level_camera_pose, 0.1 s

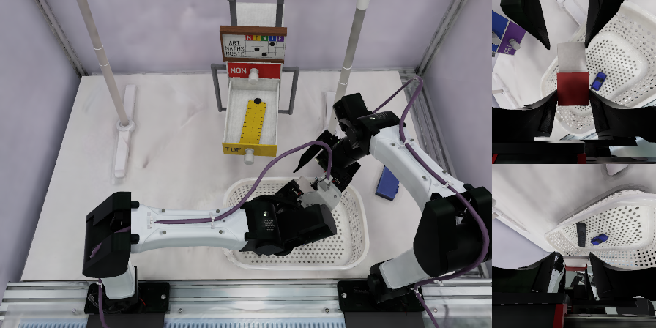R 141 794 426, -40 91 12, 68 39 -62, 72. L 78 786 338, 30 65 70, 67 38 -64, 63. Camera 944, -2 86 51, 100 2 0
R535698357460591512568539438072 L520697335530565570567538436063

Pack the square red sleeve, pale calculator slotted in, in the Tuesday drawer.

R537699357464593512570535438072 L519697335530565570567538436022
